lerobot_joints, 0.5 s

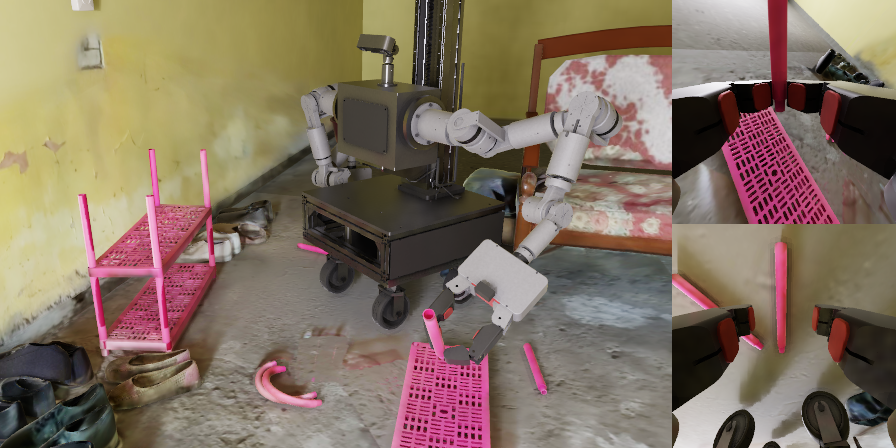R joints -104 94 -98 -112 7 125 -60, -225 -513 96, -1 1 -100, -94 34 2, 106. L joints 60 -25 5 -111 -77 -31 -33, 423 727 326, 82 -3 -57, 15 -95 28, 3. Camera 1239 1547 1042, -52 -78 -34, -83 56 0
{"right_j1.pos": -104.0, "right_j2.pos": 94.1, "right_j3.pos": -97.7, "right_j4.pos": -111.7, "right_j5.pos": 6.6, "right_j6.pos": 124.5, "right_j7.pos": -59.9, "right_grip.pos": 100, "left_j1.pos": 59.9, "left_j2.pos": -24.9, "left_j3.pos": 4.9, "left_j4.pos": -110.7, "left_j5.pos": -77.1, "left_j6.pos": -30.6, "left_j7.pos": -32.8, "left_grip.pos": 3}

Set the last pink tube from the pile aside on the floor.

{"right_j1.pos": -103.8, "right_j2.pos": 94.1, "right_j3.pos": -97.8, "right_j4.pos": -111.4, "right_j5.pos": 6.6, "right_j6.pos": 124.5, "right_j7.pos": -59.8, "right_grip.pos": 100, "left_j1.pos": 68.2, "left_j2.pos": -35.2, "left_j3.pos": 1.9, "left_j4.pos": -111.9, "left_j5.pos": -75.7, "left_j6.pos": -39.4, "left_j7.pos": -39.9, "left_grip.pos": 0}
